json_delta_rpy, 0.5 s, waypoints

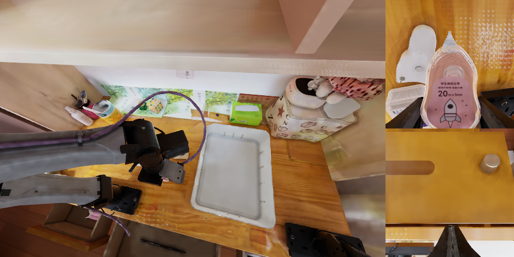R -257 -206 165, 72 0 -70, 0 100 0, 0. L 99 186 275, -14 15 -98, -99 0 15, 47. Camera 52 5 744, 46 17 -87, 19 -98 -9

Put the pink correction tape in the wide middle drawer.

{"right": {"position": {"x": -0.1, "y": 0.0, "z": -0.1}, "rotation": {"roll": 0.0, "pitch": 0.1, "yaw": 0.0}}, "left": {"position": {"x": -143.2, "y": -99.0, "z": -15.4}, "rotation": {"roll": -13.0, "pitch": 0.8, "yaw": -44.5}, "grip": 0.01}}
